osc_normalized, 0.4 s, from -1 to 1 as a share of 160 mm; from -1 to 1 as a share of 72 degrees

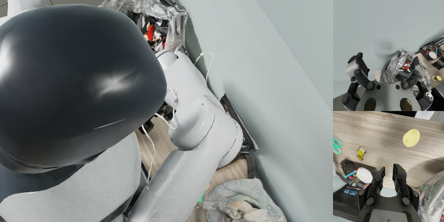R 247 65 67, -19 -20 -96, -19 97 -16, 21. L 353 438 329, 88 -38 -30, -39 -92 1, 121. Camera 122 -185 1204, 12 22 -97, 88 -47 0

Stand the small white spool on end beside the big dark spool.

[0.113, 0.023, 0.008, 0.215, -0.162, 0.312, 0.67, 0.000, 0.000, 0.000, 0.000, 0.000, 0.000, -1.00]
